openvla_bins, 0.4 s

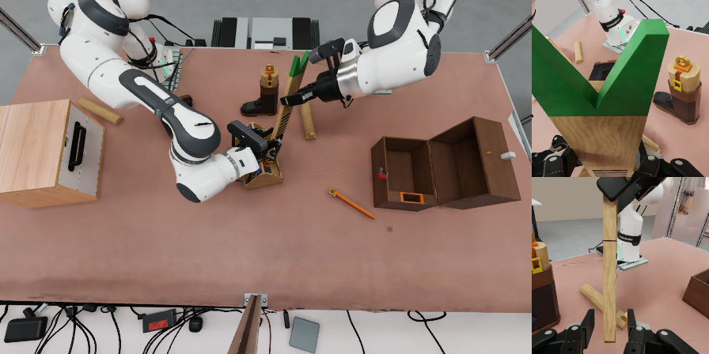R 31 -141 770, 64 -52 57, 75 59 -30, 39. L 70 -234 685, -68 -3 73, 63 -52 57, 61. Camera 936, 0 -32 -95

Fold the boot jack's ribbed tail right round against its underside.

128 128 128 128 128 127 0 128 128 128 128 128 128 58
